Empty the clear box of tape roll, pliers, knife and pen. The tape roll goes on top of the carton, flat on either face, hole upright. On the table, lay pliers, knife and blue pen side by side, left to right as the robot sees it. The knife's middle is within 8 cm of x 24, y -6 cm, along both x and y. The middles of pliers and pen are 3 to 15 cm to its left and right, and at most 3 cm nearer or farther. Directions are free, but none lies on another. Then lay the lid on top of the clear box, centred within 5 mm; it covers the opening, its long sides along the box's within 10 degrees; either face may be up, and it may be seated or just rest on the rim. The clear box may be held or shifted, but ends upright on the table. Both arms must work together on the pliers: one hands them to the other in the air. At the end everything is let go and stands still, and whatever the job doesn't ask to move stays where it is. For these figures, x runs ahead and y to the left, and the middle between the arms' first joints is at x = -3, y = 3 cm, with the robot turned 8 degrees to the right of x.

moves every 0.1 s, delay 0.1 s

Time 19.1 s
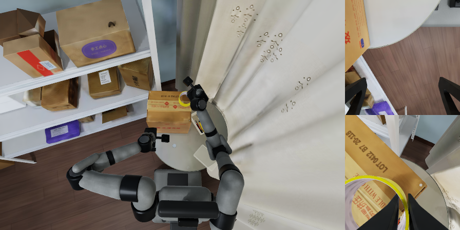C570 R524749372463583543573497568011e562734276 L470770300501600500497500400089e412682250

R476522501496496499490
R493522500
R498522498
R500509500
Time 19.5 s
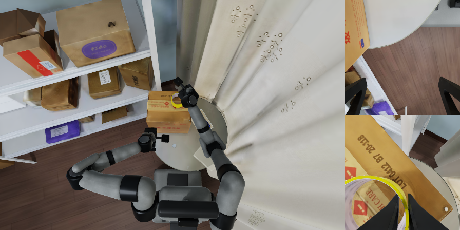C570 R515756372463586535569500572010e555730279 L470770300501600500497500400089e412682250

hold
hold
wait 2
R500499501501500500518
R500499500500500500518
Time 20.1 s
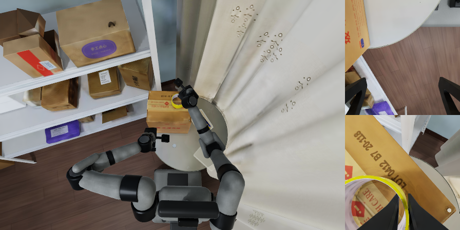C570 R515758372463586535569500572011e555731279 L470770300501600500497500400089e412682250

R501500500500500500516
hold
hold
hold
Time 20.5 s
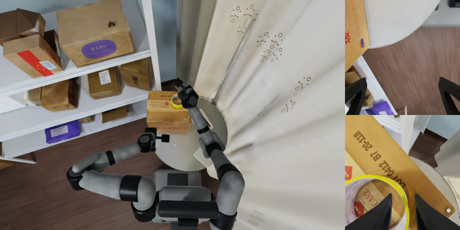C570 R515758372463586536569500572027e555731279 L470770300501600500497500400089e412682250

hold
R500486500501501500500
R500473501503501499500
R509468501508503502500
R519472501511504504500
R541500499513508509507
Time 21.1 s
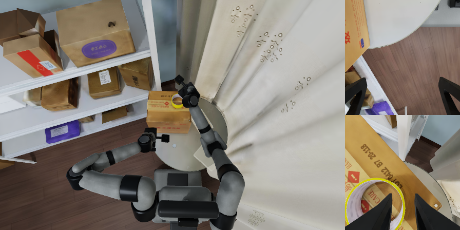C570 R515746373461581543570496571027e557732278 L470770300501600500497500400089e412682250

R560520501516511512507
R562537494513512512508
R552541488510511512505
R540541483503511507512
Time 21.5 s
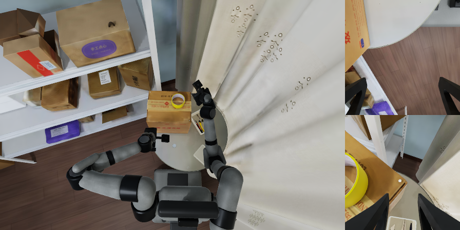C570 R539752372460564565581492558036e557749263 L470770300501600500497500400089e412682250

R535545479496512503510
R523550474488511498516
R520553471483511494511
R515554470479511491515
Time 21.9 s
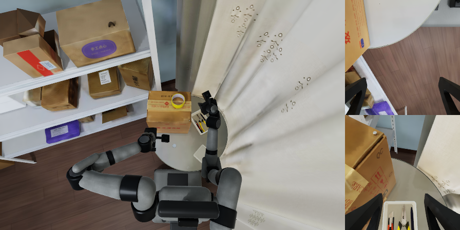C570 R552770364469568566590498544053e555758252 L470770300501600500497500400089e412682250

R507554470477509491509
R507554470477509491514
R509551472478509491510
R504546482486505494506
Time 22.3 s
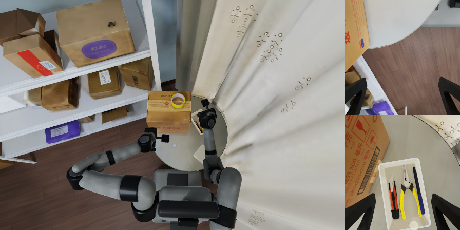C570 R556792351485588544595501530071e558758251 L470770300501600500497500400089e412682250

R501541493494501497500e474505495
R498523499e476505495
R495512496
R496501499
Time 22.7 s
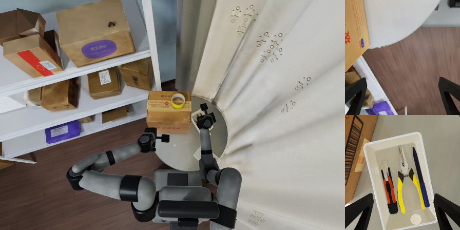C570 R557805348491593536596499527074e553758251 L470770300501600500497500400089e412682250

R496500500
R497500500
R497500500
R498500500
hold
R498512502497505503460
R498523503494510506460
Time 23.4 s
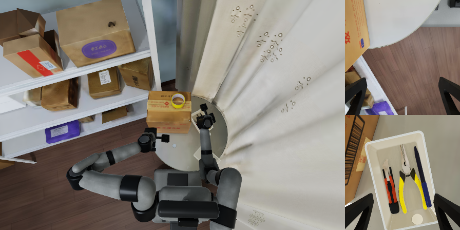C570 R557806348490593535596501527067e551758252 L470770300501600500497500400089e412682250

R498529504493512508462
R497527506494511509483
R495521506497506505500
R496517504e485494507
